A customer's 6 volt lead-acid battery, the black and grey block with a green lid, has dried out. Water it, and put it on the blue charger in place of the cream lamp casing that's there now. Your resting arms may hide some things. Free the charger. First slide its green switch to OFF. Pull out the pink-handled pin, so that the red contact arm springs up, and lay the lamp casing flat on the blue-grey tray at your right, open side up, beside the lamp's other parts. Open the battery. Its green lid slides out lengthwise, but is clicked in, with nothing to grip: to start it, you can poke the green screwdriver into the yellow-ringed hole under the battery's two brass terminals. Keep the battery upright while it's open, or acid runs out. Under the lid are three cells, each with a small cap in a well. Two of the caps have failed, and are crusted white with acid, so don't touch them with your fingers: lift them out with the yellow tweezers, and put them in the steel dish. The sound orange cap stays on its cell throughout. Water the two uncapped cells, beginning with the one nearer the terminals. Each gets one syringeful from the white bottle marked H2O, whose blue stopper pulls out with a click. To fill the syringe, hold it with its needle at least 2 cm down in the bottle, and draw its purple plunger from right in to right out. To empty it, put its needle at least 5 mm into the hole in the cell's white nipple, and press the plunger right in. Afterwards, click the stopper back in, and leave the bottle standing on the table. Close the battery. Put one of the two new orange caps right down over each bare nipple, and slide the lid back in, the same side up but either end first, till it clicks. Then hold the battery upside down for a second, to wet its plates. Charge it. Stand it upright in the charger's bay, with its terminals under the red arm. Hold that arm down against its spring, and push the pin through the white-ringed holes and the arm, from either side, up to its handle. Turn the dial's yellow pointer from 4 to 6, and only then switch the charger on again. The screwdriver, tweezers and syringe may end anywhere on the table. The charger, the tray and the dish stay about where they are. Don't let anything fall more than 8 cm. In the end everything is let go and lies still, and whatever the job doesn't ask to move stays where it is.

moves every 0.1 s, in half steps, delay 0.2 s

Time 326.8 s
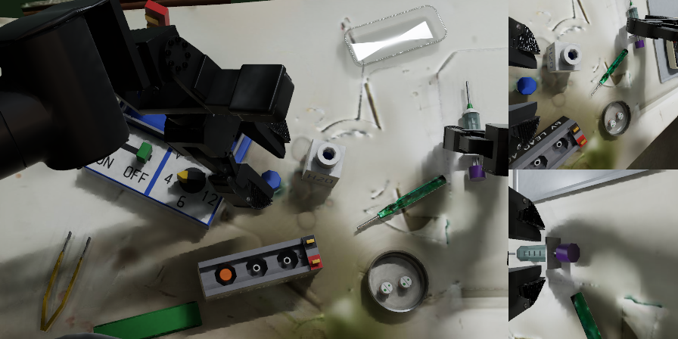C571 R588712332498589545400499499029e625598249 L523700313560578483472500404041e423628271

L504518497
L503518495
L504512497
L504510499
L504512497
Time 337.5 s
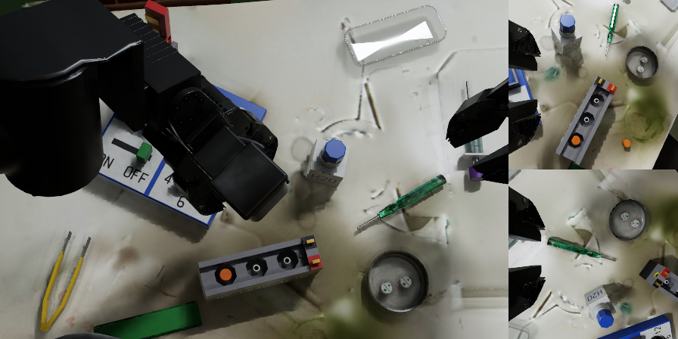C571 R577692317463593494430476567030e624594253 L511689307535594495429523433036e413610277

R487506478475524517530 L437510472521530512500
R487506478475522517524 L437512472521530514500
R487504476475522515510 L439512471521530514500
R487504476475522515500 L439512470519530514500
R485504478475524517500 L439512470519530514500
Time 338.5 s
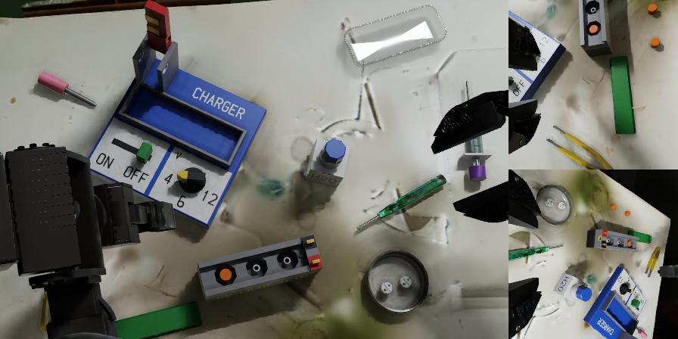C571 R568690309429568482470494595059e623601252 L481693294517597520402519489036e392601264

R502510491 L447520470517528513500
R504506497 L465516480510516508500
R502504498 L472516483509514506500
R501504496 L475516487511516506500
R502504498 L472518481507514507500
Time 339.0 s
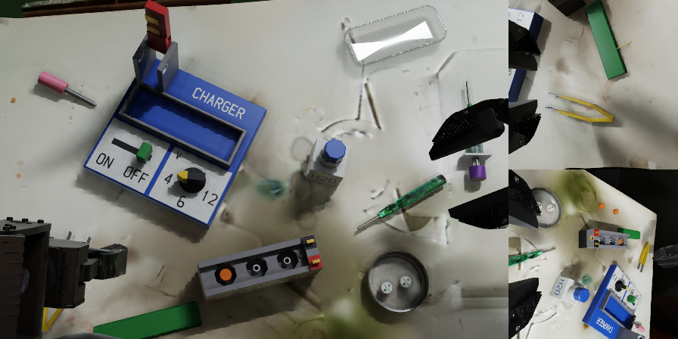C571 R567690307426564481475499597059e623602252 L469697289513594532401509512036e385600256

R500504498 L478514484505512505500
R500504498 L487510488503508504500
R499504496 L492512491502506502500
R499504496 L493512493504506501500e496510489
R502504498 L490516490503506504500
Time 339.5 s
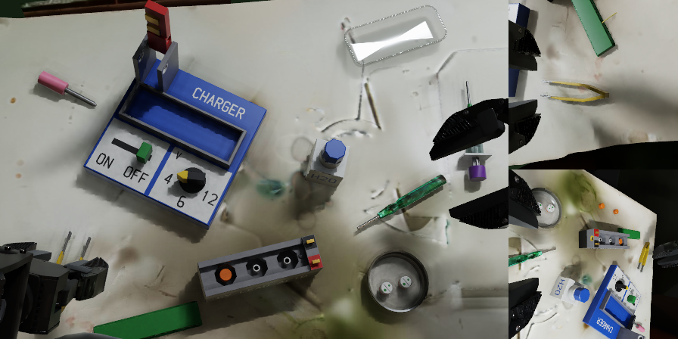C571 R567690307426564481475499597059e623602252 L464700287512592537403504522036e382600252

R502504498 L490516492503506504500
R502504498 L491516496505506503500
R502504498 L492516491503506504500
R502504498 L494510493
R502504498 L497506495
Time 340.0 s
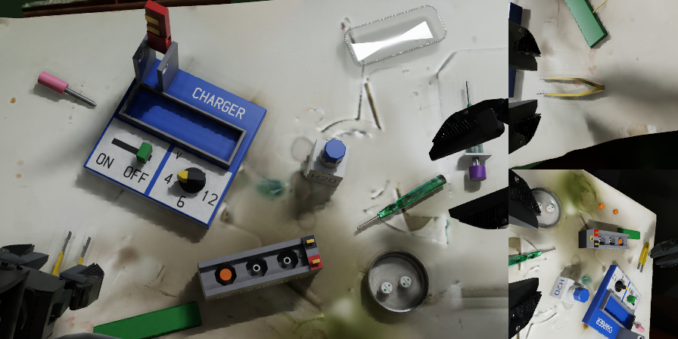C571 R567690307426564481475499597059e623602252 L463702287513591540404501528036e382601251

R499504496 L497504496
R499504496 L498504498
R500504498 L498504498
R502504498 L498504498
R502504498 L497504496
R502504498 L497504496
R502504498 L500502498
R502504498 L500502498
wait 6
L499516496
L499526494
L499522494
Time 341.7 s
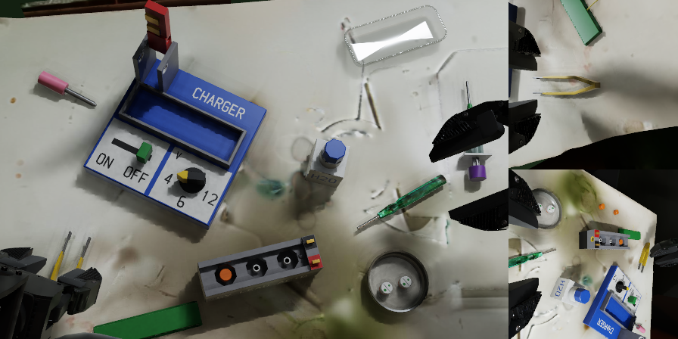C571 R567690307426564481475499597059e623602252 L462703286512591540404500529036e382601250

L500518498
L502516500
L502516500
L502510500
L500510500
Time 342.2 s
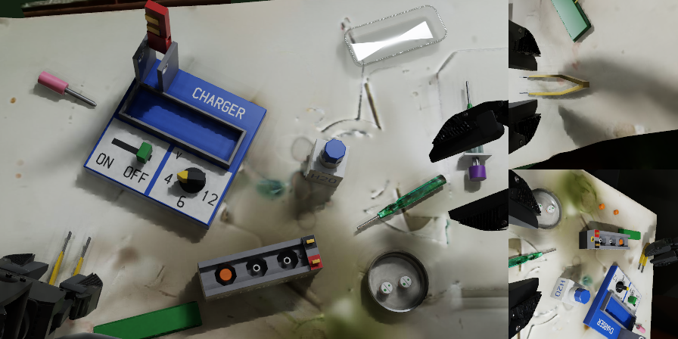C571 R567690307426564481475499597059e623602252 L462709285512591540404500529036e383604251

L500512502
L500514500
L502512500
L502506500500498500486
L502502502500498500486
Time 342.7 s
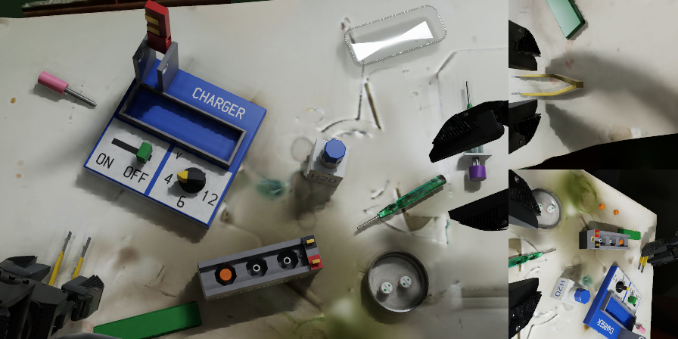C571 R567690307426564481475499597059e623602252 L462712285512591540404500529036e384605252

L500500502500500500489
L500500502500500498495
hold
hold
hold
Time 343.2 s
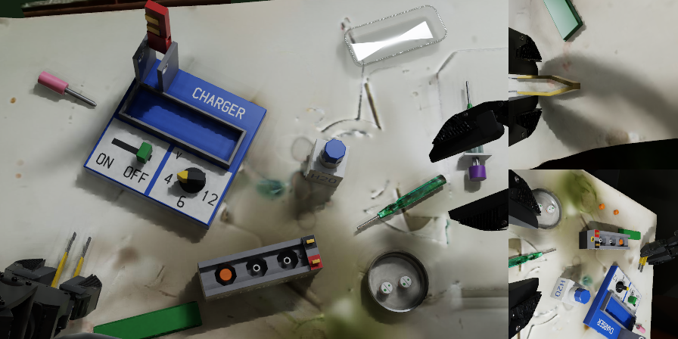C571 R567690307426564481475499597059e623602252 L463712285512591540404501529024e384606252

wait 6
L500480500
L500460500498498498500
L508456498492488489500
L512464500487480484500
L519472494484476481500
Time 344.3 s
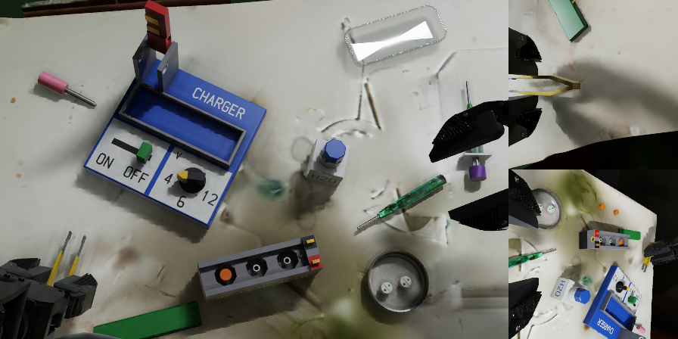C571 R567690307426564481475499597059e623602252 L462708284513592538404503526023e383603251

L525472493483474477500
L526474489481474477500
L526476489481474477500
L531478490481474477500
L530480488481474477500
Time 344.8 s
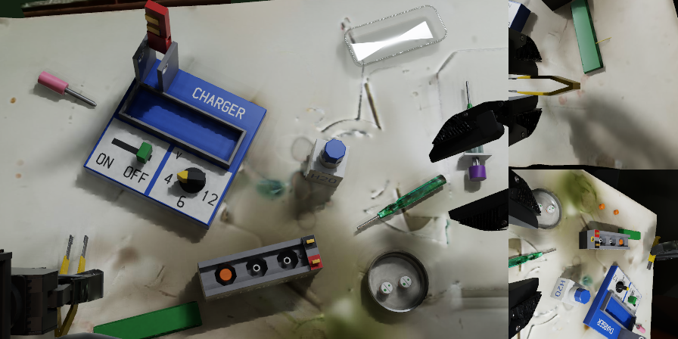C571 R567690307426564481475499597059e623602252 L466702282522594526402522502023e380601247

L531482483481474477500
L529484482481474477500
L531486482479474478500
L531486482480474480500
L531486483482474479500
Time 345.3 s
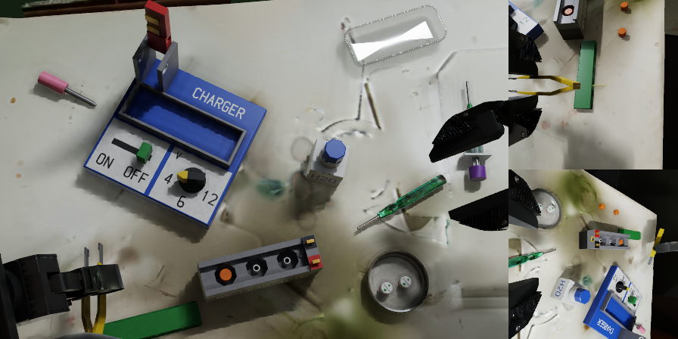C571 R567690307426564481475499597059e623602252 L473698279535592517412539474023e378600244

L531488482479474478500
L531490482479474478500
L531490482481474477500
L531490480479474478500
L531490480480474480500
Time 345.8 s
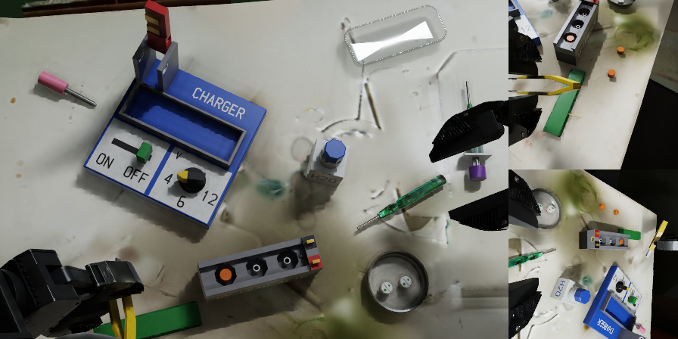C571 R567690307426564481475499597059e623602252 L480695275550586511430547447023e377601241

L531490482480474480500
L533490479479476478500e498516482
L531492482479474478500e498516482
L529494482479474478500
L529496480480474480500
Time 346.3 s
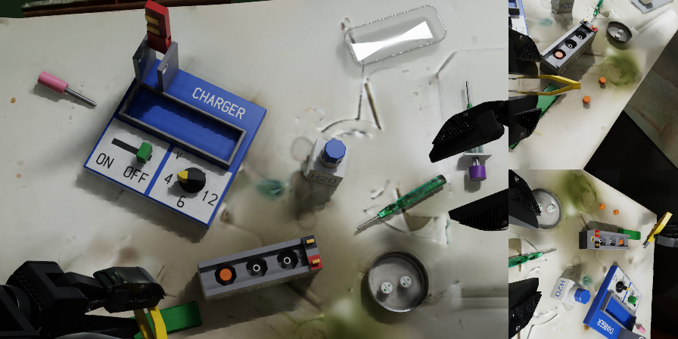C571 R567690307426564481475499597059e623602252 L488693271563577510454547425023e377603239

L529498480480474480500
L531498480479474478500
L533498479479476478500
L531500480478476480500
L533498479477474478500
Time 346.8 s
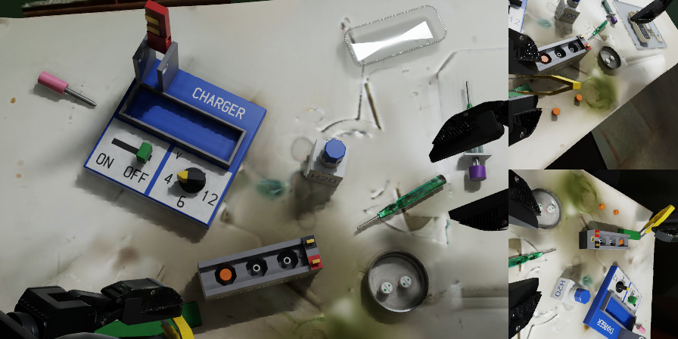C571 R567690307426564481475499597059e623602252 L495691268575565514483539409023e377606236

L533500479479474478500
L530504478479476478500
L530506478479476478500
L530508478480476480500
L520508480485486489500
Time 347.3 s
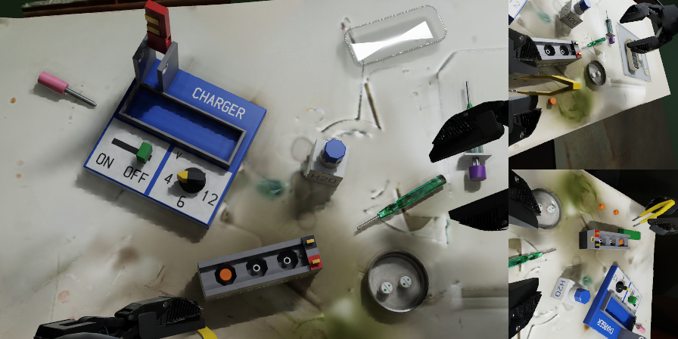C571 R567690307426564481475499597059e623602252 L503691264582553522512522403023e379612235

L517510482487488488500
L516510489487486486500
L515514485487488488500
L511510485492492491500
L508510488493494493500
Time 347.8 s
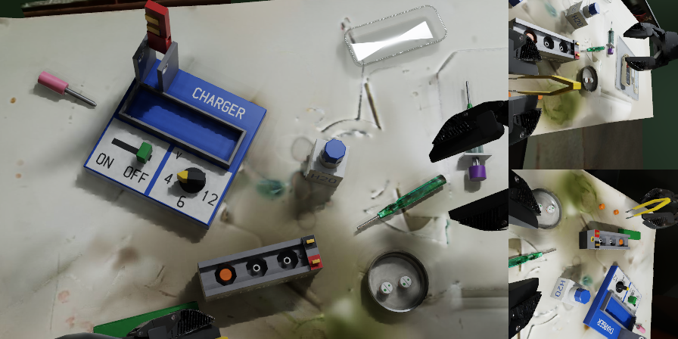C571 R567690307426564481475499597059e623602252 L507693262584545529528508404023e381617234

L504512491493494495500
L505514493493494495500
L507512493494494493500
L505508493497496496500e504514489
L503504493
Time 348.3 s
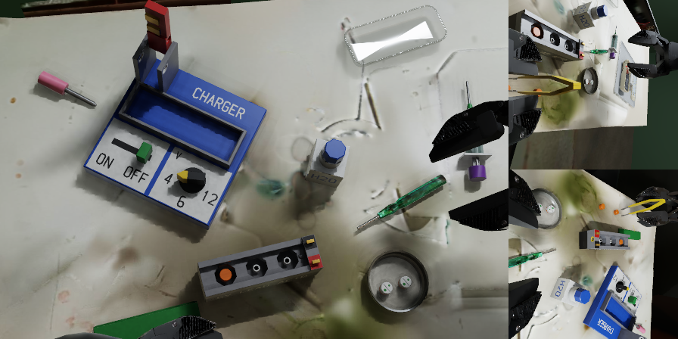C571 R567690307426564481475499597059e623602252 L508696261585542532535501406023e383620234

L503498495
L503496495
L505496495
L505496495
L504498497
L504498497
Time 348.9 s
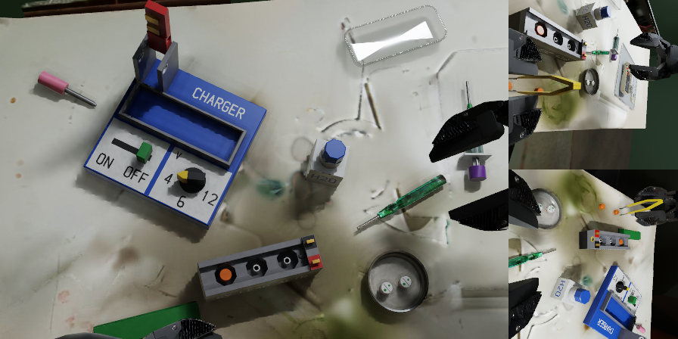C571 R567690307426564481475499597059e623602252 L508697261584542533536500407023e383622232

L504498497
L504498497
L504498497
L504498497
hold
L502504498498502500500
L500512498495504503500
L498510502
L497510507
L499512504
L498512502
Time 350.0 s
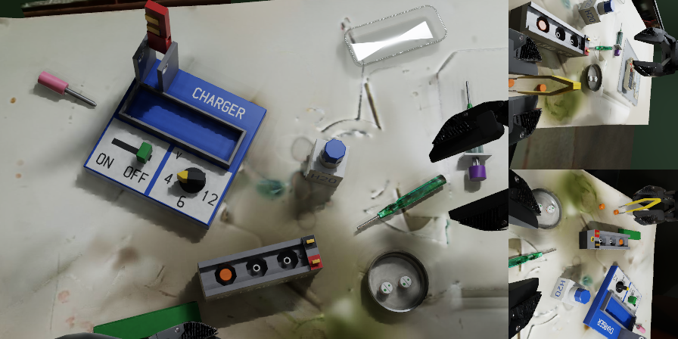C571 R567690307426564481475499597059e623602252 L509698260585544530534498406023e383622233

L498512500
L498514500
L498512498
L500506498500500500492
L500502498500500500493
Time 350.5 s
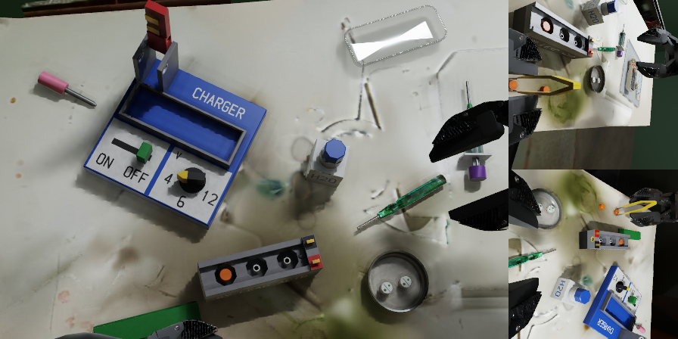C571 R567690307426564481475499597059e623602252 L509701260585544530534499406023e384623233

L498502500500498500494
L498504500500498500495
L498504498500500500495
L498502500500500500505
L498502500
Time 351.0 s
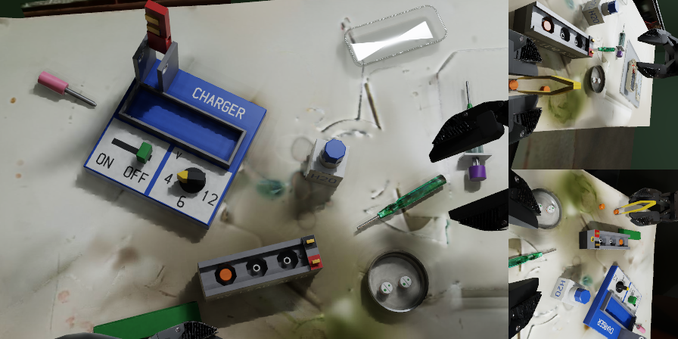C571 R567690307426564481475499597059e623602252 L509701260585543531535499406022e384623233

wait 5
L498484498
L500464498
L508444511500502500500
L515434522500504500500
L530432549502506498500
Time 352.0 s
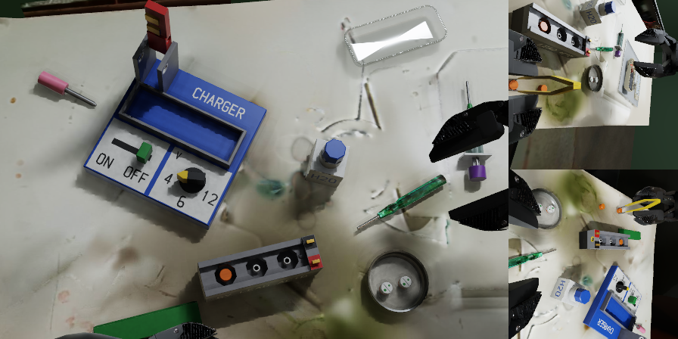C571 R567690307426564481475499597059e623602252 L509697260584544530535498406022e383622233

L542436567502508498500
L548450574504506499500
L547460570504506499500
L540472557502506498500e525516534
L534486558504504499500e526520527
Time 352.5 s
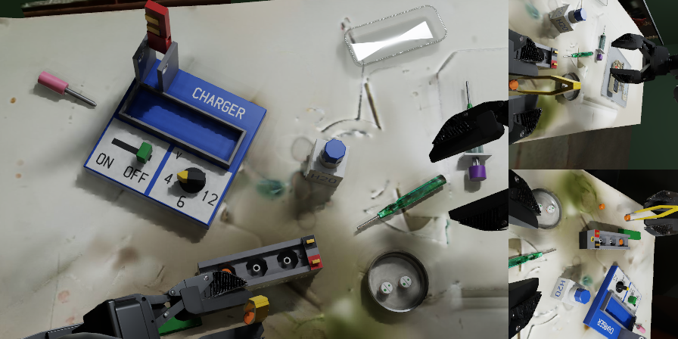C571 R567690307426564481475499597059e623602252 L517684272586544526530498405022e385619241

L531498551502504500500
L527502542
L522500536
L517498525502502500500
L511506516
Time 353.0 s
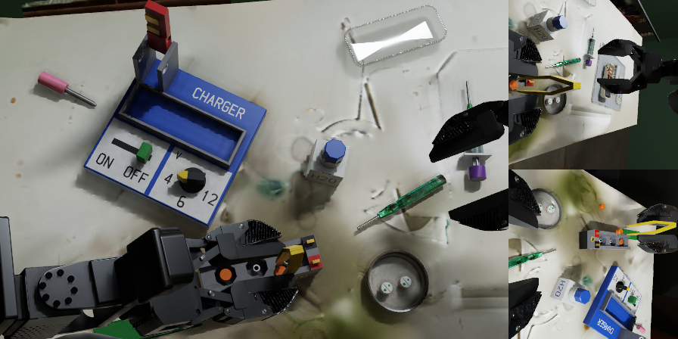C571 R567690307426564481475499597059e623602252 L524683284587544523526498404022e391623248

L506512511
L506512507500502500500
L505512503
L505512505
L505512503
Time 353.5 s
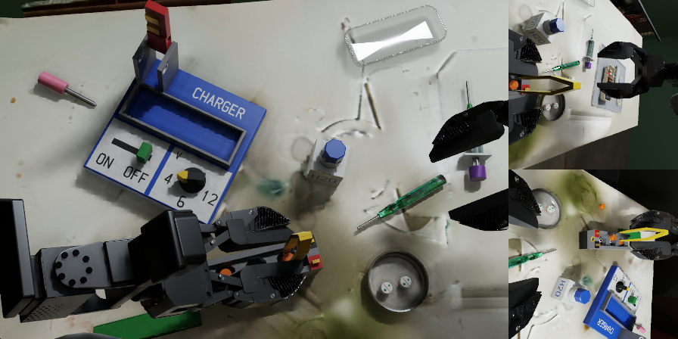C571 R567690307426564481475499597059e623602252 L526685287587544522525499403022e394625251

L506512501
L504508499
hold
hold
hold
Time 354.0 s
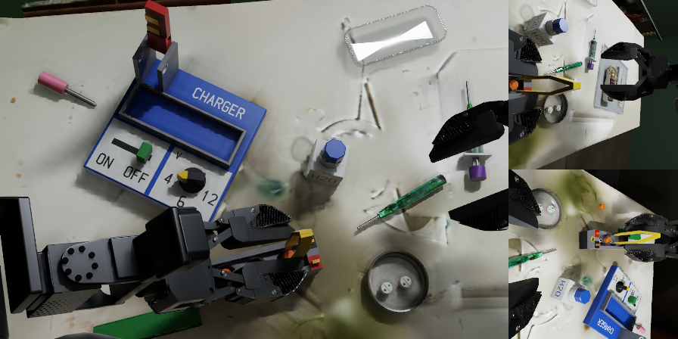C571 R567690307426564481475499597059e623602252 L527688288587544522525499403022e395626251

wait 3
L498504502
L498510502
L498516502
L500516498
L500516498
L500514500
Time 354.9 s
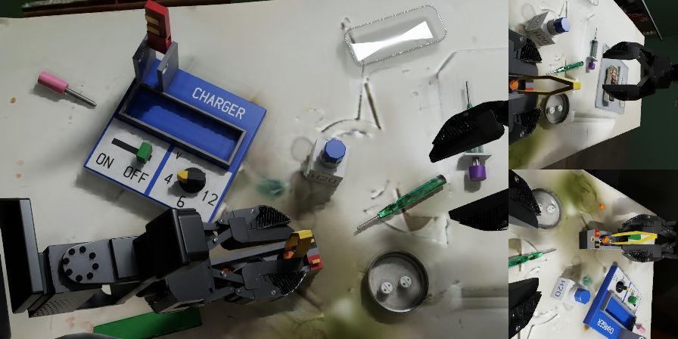C571 R567690307426564481475499597059e623602252 L527690288587544522525499403022e396627251

L500510500
L500510500
L500512500
L498510500
L500504500500502500514
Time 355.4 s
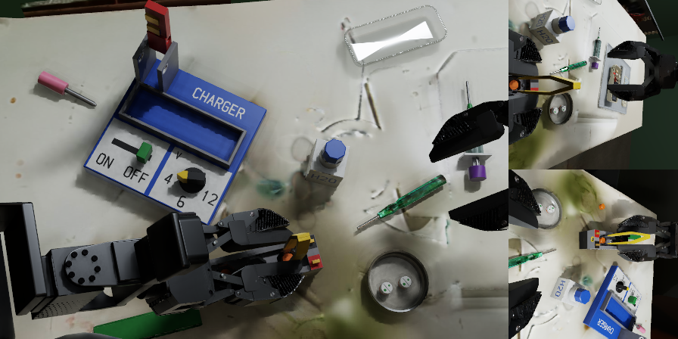C571 R567690307426564481475499597059e623602252 L527692288587544522525499403022e397628251

hold
L500500500500500500496
L498500502500500500491
L498500502500500500491
hold
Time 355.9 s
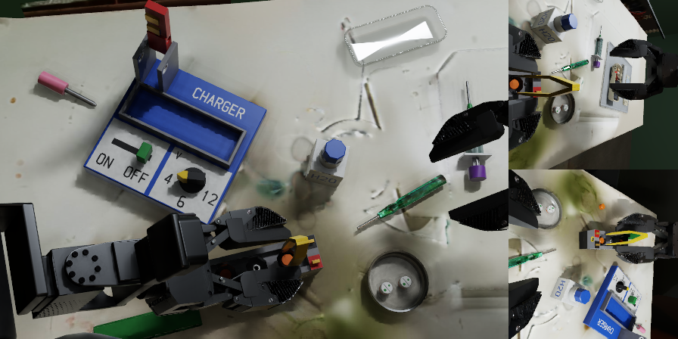C571 R567690307426564481475499597059e623602252 L527693288588544521524498403028e397628251

hold
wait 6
L500488500
L500476500
L502466500
L502464502
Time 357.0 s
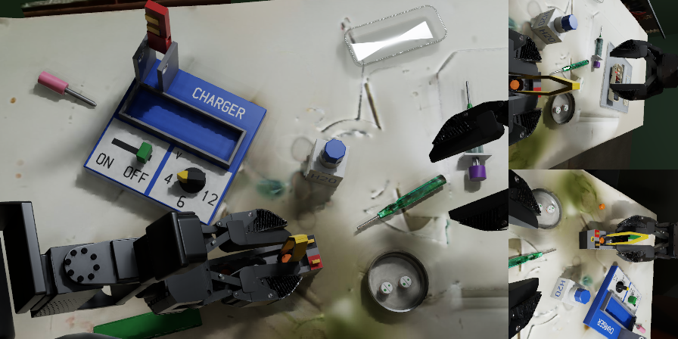C571 R567690307426564481475499597059e623602252 L527693288587544520524498403023e396628251

L498462480502496500500
L494460460502494500500
L493482434500494498500
L493506424498494498500
L493516424498494498500
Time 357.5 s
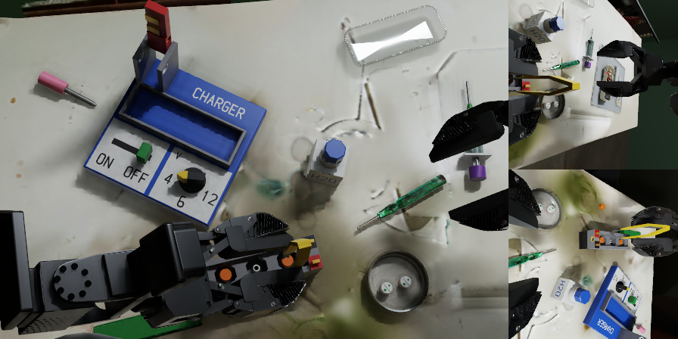C571 R567690307426564481475499597059e623602252 L526684284587543524527500404023e393625249

L495518436498494498500e491518457
L495524444
L495526454498496500500
L497520464
L498516472500498500500
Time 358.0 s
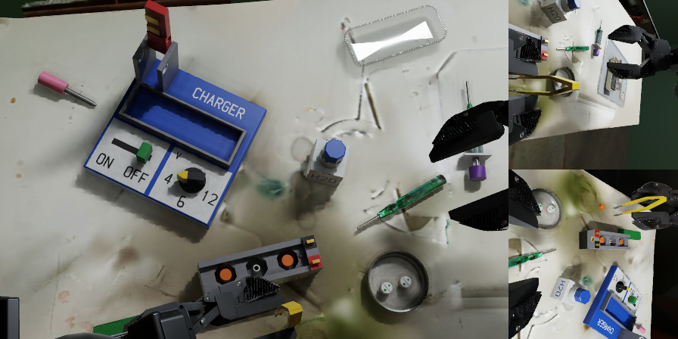C571 R567690307426564481475499597059e623602252 L524688269586543528532499405023e390628240

L497518484
L498518490500498500500
L500518492
L502514491
L501514494500498500500
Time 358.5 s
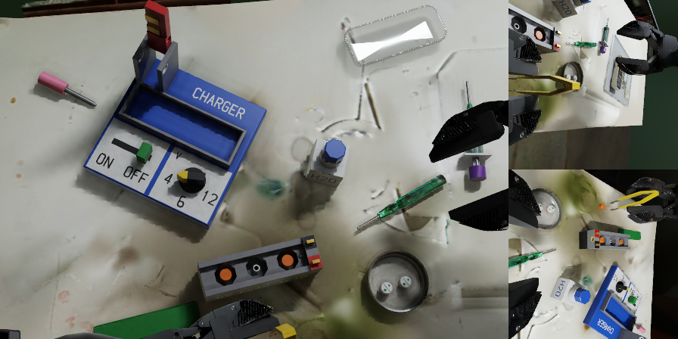C571 R567690307426564481475499597059e623602252 L523693265585543530534499406023e390630237

L501512494
L502512491
L503508493
L501504496
hold
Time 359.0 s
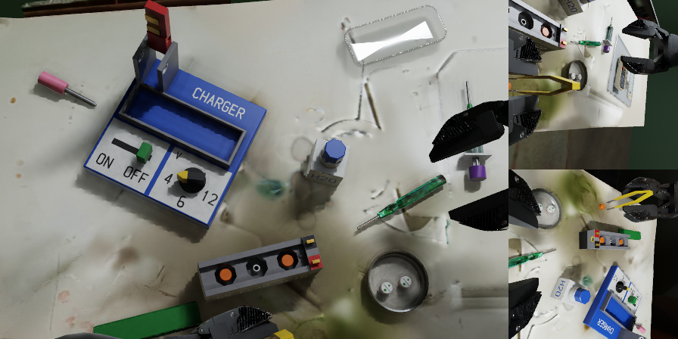C571 R567690307426564481475499597059e623602252 L523696264585543531535499406023e391631237

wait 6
L500506500
L500512500498500500500
L500512500
L502510500
L502510500
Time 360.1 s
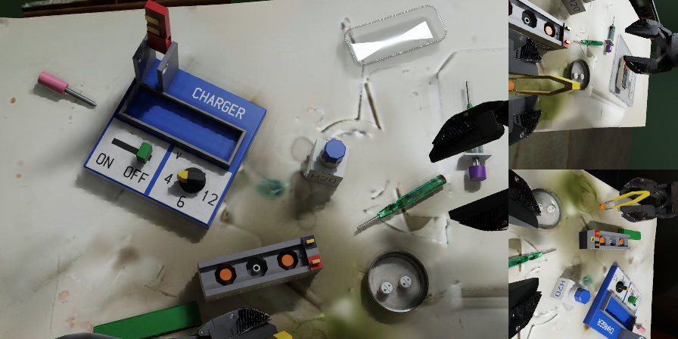C571 R567690307426564481475499597059e623602252 L523698263585543531535499406023e392632236

L500508498
L500510498
L500512498
L500510498
L502502498500500500493
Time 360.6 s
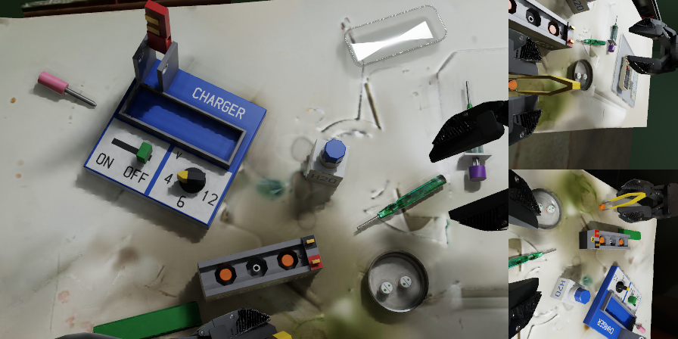C571 R567690307426564481475499597059e623602252 L523700263585543531535498406023e392632236

L502500498500500500493
L502500500500500500494
L500500500500500500504
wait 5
L500482500
L500462500
L500442512500502500500
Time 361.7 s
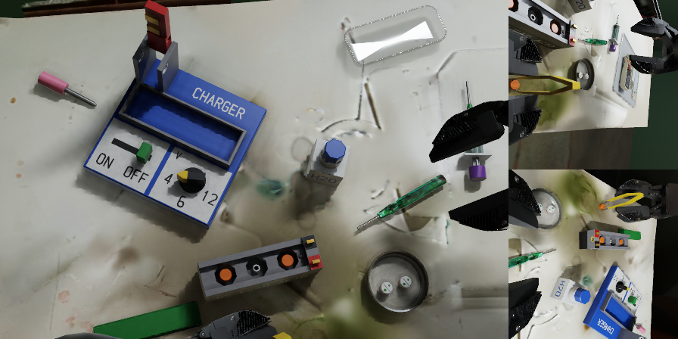C571 R567690307426564481475499597059e623602252 L523701263585544531535498406022e392632236

L497436523500504500500
L491434555502508500500
L485438577502510500500
L482456585504508499500
L485476568502506500500
